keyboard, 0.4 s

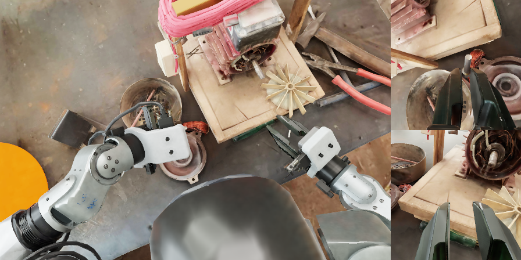R 145 563 116, -65 29 70, 72 -6 69, 20. L -31 564 110, 61 67 43, 23 36 -90, 8. Camera 670, 0 98 19, 100 0 0

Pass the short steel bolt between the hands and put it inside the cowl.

R> d11 f11 s2 k4 e8 L> a13 f6 w11 q1 j6 x8
